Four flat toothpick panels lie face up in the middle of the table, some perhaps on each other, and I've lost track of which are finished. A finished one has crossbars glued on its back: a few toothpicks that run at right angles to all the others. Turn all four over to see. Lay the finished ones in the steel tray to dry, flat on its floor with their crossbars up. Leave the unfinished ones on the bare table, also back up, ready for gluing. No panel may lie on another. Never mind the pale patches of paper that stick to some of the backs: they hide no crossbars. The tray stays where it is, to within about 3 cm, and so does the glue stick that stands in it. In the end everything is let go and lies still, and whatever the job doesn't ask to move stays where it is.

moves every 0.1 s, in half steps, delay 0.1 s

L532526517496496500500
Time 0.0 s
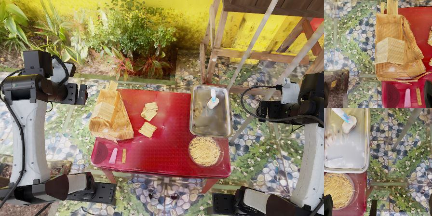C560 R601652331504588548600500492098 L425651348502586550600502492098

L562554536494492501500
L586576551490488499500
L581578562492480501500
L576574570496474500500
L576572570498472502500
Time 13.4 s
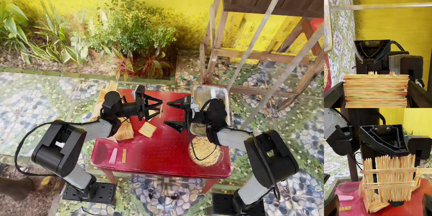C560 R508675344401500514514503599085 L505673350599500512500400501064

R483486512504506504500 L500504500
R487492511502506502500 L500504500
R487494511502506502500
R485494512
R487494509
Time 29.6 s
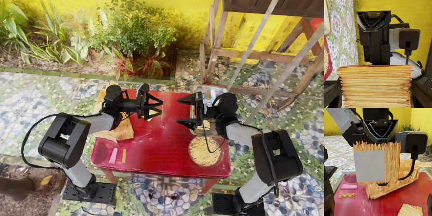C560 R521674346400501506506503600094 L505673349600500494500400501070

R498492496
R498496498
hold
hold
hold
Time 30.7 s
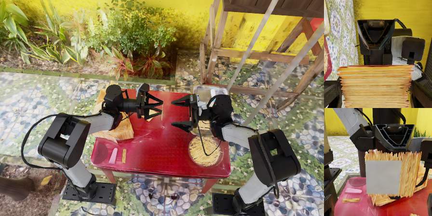C560 R512674342400501502502502600094 L505673349600500494500400501070

R470492525500510500500
R474490525502510500500
R476492523500508500500
R482494522500508500500
R484496522500506500500
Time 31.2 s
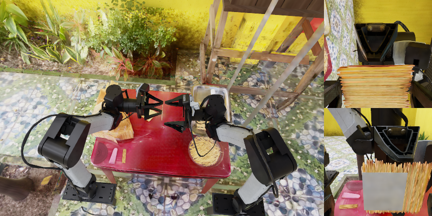C560 R508674343400501503503501600094 L505673349600500494500400501070

R484496522500506500500
R480494520
R482494518
R484492518
R490494519500506500495
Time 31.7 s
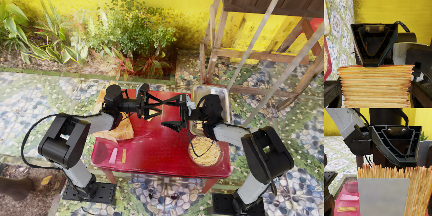C560 R505674343400501504504501600093 L505673349600500494500400501070

R494494519500506500495
R496494519500506498492
R496494517500504498492
R496494517500504500492
R497494512500502500492
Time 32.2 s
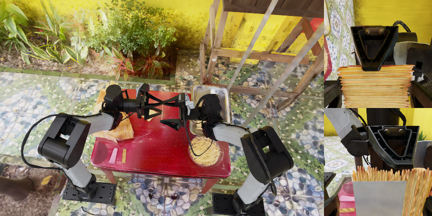C560 R504674345400501505505502600081 L505673349600500494500400501070

R497494510502502500492
R499496506502502500492
R500498504502500500492
R500500502502500500492
R500500500502500500492
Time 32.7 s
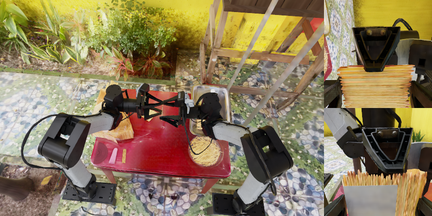C560 R504674346400501507507502600065 L505673349600500493500400501070

R500500498502498500492
R500500496502498500492
R502498496500498500492
R500500496500498500495
R500500496500498500495
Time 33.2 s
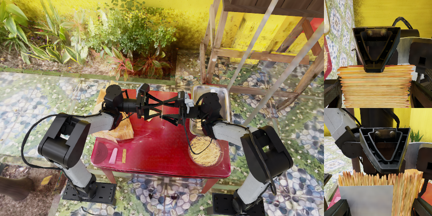C560 R504674346400501508508502600061 L505673349600500493500400501070

R502500496500498500506
hold
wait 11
L498502502500498500516
L498502502500498500516
L498502500500500500510
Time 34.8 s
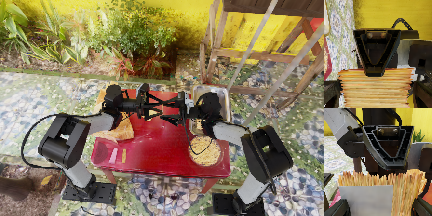C560 R504673345400501504504502600061 L505673350600500496500400502086

R499500510500506500500 L499500492
R499500512500508500500 L499500488500506500500
R499500512500508500500 L501498488500506500500
R515504506500508496500 L485502490502508504500
R528506503499506492500 L471506493505508510500
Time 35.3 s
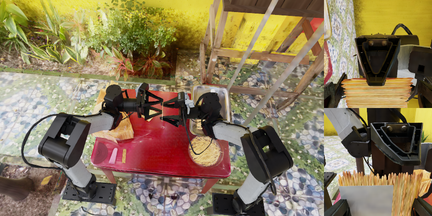C560 R504674345400502504504501600061 L505673350600500496500400502086

R535516492498504478500 L466512498508512521500
R537518486498502466500 L468510497515516531500
R531532473497500450500 L475518491521524546500
R525544469495500438500 L476542482520528558500
R524560465492500426500 L473564477520532572500
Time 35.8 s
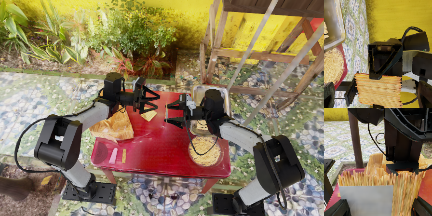C560 R509676343403521507507500600061 L501673356599515493515401491086

R528574457489502419500 L470580479521534586500
R529582447487500415500 L463594478520536598500
R532580444487500413500 L458598468521540604500
R539572448489502415500 L454594463521542606500
R541570451491502414500 L453592455517542601500
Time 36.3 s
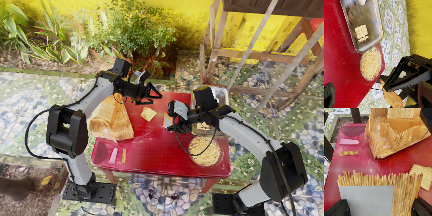C560 R511687336423564506508499600061 L500682362581558491553421470086

R547580449489504415500 L448594461512536593500
R549588449487504413500 L444592480513530587500
R553594446487506413500 L443596496515528585500
R553592446489506415500 L442596506517526583500
R553586450492508420500 L445596514518526579500
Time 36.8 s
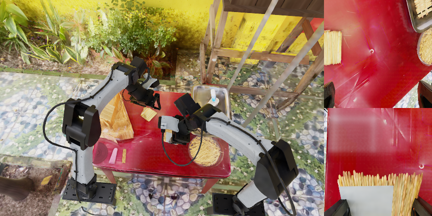C560 R515701325464593502505500600061 L494699362541591490577460450086

R550580457494510428500 L446594518518524575500
R543572471496510442500 L451586515517522565500
R534566480497510454500 L457578515514518553500
R527558491499510470500 L469562507510514537500
R521552494498508482500 L476556499505510526500
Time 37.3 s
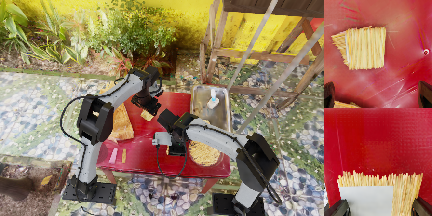C560 R519715320496600501506499600061 L489715368507600499579494439086

R517542494497508488500 L481546488498506518500
R512536495497506492500 L486540481495506513500
R508526495497506494500 L490530479493506511500
R507520493495504494500 L489522475493506509500
R507514493495504494500 L491516475491504509500
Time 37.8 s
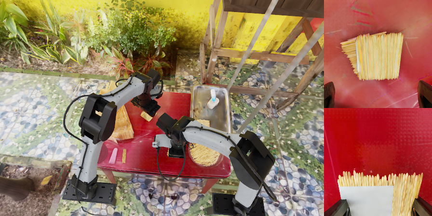C560 R521720320498600502508498600061 L487719369503600502579499438086

R507514491495504494500 L491516473491504509500
R507514491495504494500 L491514473491504509500
R509514491493504495500 L491514473491504509500
R509512491493502495500 L491514475491504509500
R507508491495502494500 L492510481493502507500
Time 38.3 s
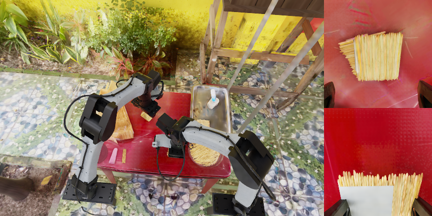C560 R521721320499600501509499600061 L487720368502600501578500437086

R507504493 L491506487494502505500
R505500493 L493504493
R504500496 L496500496
R504500498
hold
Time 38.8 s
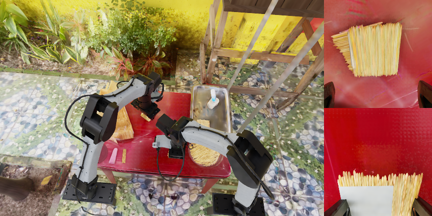C560 R521721319501600500510500600061 L486721366500600499577500436086

hold
hold
hold
L502500502500484500512
L502502504500468500512
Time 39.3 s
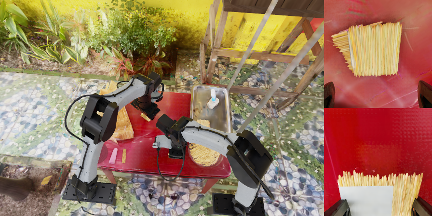C560 R522721319501600500510500600061 L486721366499600499578500438094

L503502506500454500507
L503502508500446500500
L505498510502442498500
L507496513504440498500
L510492515504438498500
